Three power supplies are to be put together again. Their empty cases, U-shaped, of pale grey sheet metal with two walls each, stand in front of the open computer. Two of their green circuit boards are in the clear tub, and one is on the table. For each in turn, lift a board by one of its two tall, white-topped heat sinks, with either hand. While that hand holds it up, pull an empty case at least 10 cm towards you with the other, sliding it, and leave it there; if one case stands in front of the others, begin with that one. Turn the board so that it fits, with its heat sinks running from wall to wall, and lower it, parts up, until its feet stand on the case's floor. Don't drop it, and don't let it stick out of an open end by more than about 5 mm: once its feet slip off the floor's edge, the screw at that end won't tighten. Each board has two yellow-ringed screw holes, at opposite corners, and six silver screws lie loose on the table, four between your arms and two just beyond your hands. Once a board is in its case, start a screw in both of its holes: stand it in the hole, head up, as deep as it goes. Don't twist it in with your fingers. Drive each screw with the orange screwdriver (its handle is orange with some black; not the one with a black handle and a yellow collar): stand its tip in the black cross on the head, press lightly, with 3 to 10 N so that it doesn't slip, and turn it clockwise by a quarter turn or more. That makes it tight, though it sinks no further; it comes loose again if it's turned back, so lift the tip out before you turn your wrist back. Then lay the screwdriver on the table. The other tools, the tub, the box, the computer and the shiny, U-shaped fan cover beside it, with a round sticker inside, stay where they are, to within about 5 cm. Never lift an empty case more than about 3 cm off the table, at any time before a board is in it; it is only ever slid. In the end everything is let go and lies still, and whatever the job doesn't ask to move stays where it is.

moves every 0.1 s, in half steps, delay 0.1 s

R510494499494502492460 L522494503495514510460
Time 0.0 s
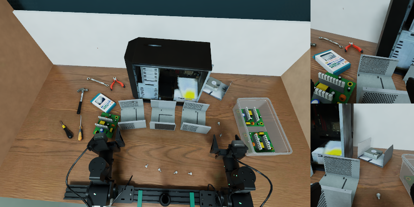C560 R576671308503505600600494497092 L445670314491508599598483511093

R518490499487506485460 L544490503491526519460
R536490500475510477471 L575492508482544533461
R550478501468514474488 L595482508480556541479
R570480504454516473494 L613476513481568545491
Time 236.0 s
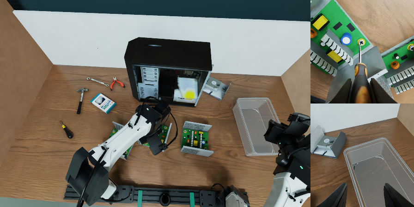C560 R618647313528546584594505466038 L490681309492599506416497446020

L520444507506458494490
L527442510509418489490
L529450512509388487490
L531462514509370485490
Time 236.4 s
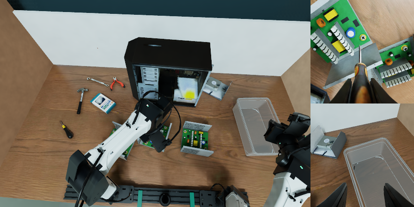C560 R618647313528546584594505466038 L491673310493599508435501424020

L533470516507360484490
L533476516507356484490
L535478518507356484490
L537484520505356484490
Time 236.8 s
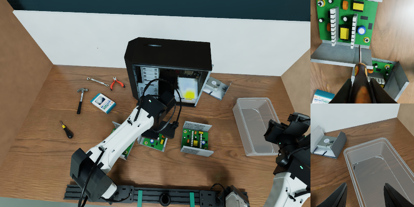C560 R618647313528546584594505466038 L494669312494599508498508400020

L537490524505356484490
L540494526503356482490
L542498526503356482490
L542498528503354482490
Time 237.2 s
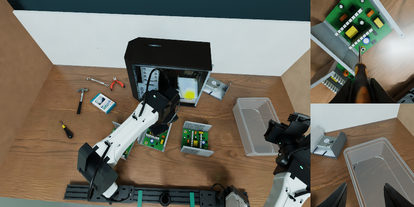C560 R618647313528546584594505466038 L499668316495600508563510423019

L542500530503354482490
L540500534501354482490
L538500538501354484490
L540500540501354484490
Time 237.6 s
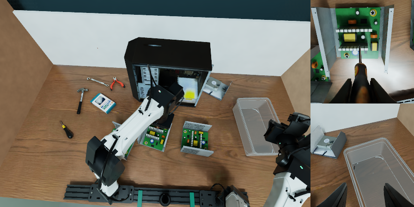C560 R618647313528546584594505466038 L504668321497600507598504483019

L541502542501354484490
L541500544501358484490
L539498544501362484490
L537500542501376484490
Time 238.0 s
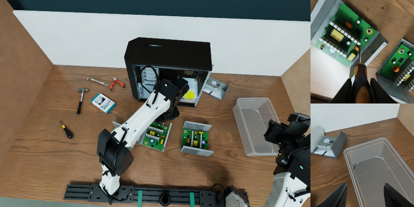C560 R618647313528546584594505466038 L510668327499600507587497550019

L532504536499392486490
L520530527493422490490
L511558519488448493490
L499562514488472495490
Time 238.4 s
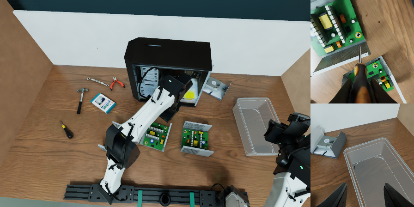C560 R618647313528546584594505466038 L513670332502600508558493581019

L490562507486486499490
L494542500490494501490
L498526500492496500490
L502516500494498500490
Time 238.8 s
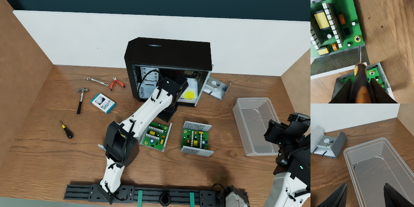C560 R618647313528546584594505466038 L512676332502600504553495584019

L502514500
L500514502
L500514502
L500514502
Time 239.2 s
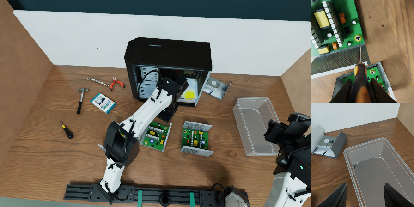C560 R618647313528546584594505466038 L512677332503600503553496585019

L500512502
L500504500
hold
hold
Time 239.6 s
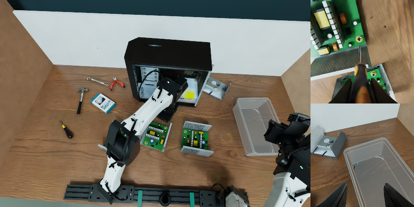C560 R618647313528546584594505466038 L512678332502600502552498585019

hold
L498506504500498500490
L494512506
L490516507500496502490
L488520503
L492520500
L496518498
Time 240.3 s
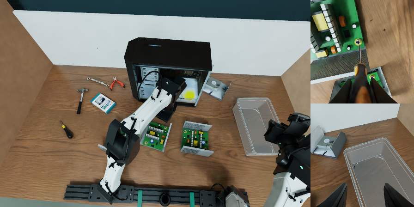C560 R618647313528546584594505466038 L511681334502600502551497586019

L496512498
L498506498
L498502498
hold
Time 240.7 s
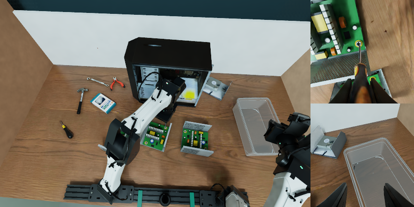C560 R618647313528546584594505466038 L511682333502600501551498586019

hold
hold
hold
hold
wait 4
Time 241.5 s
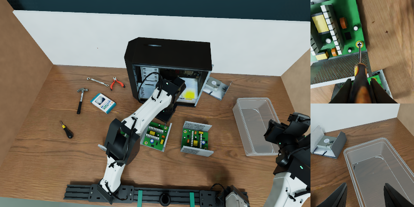C560 R618647313528546584594505466038 L511682333501600501551498586019

L500504500500500498490
L502512500
L502512498
L502508496
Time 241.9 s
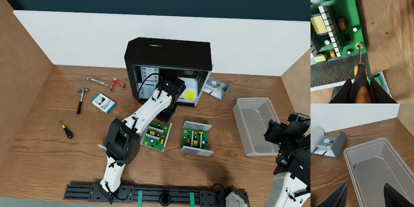C560 R618647313528546584594505466038 L511684334501600501551498586019

L502502496
L500502494
L500502496
L500502496
L500502496
L500502496
L502502496
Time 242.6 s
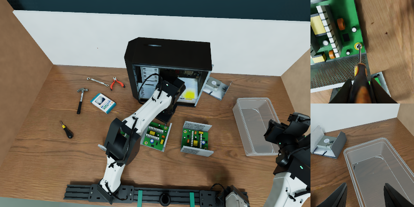C560 R618647313528546584594505466038 L511684334502600502551497586019

L502502496
L502502496
L502502496
L502502496
L502504496
L500504496
L500504496
L502504496496516500490
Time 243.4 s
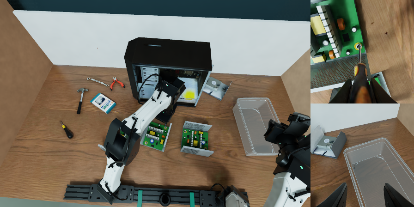C560 R618647313528546584594505466038 L511684334502600502551497586019

L502506496496532500490
L504506498498574502490
L504506498500608502490
L504506498502634504490
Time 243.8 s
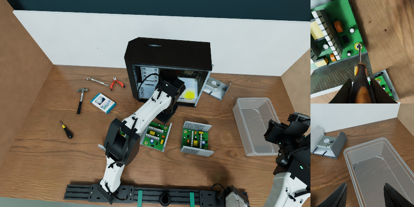C560 R618647313528546584594505466038 L511684334502600502570497571019

L504508496502646504490
L502508494502652506490
L502510492502656506490
L500508492502656508490
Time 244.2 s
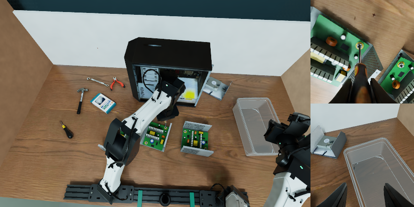C560 R618647313528546584594505466038 L512684334504600502599496510019

L497508490502658508490
L497510490503658510490
L498510492505658510490
L496508492505658510490
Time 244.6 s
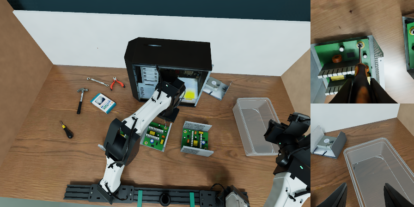C560 R618647313528546584594505466038 L512685333504600501580497440019

L494508492505658510490
L492508492505658510490
L490508493505658510490
L490510495505658510490
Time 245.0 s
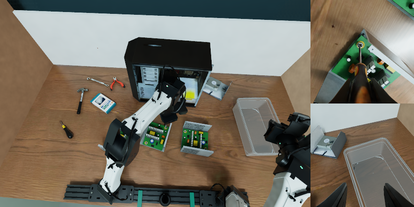C560 R618647313528546584594505466038 L513685333505600501518500402019

L490510497507658510490
L488510497507658512490
L486510497507658512490
L486510499505616510490
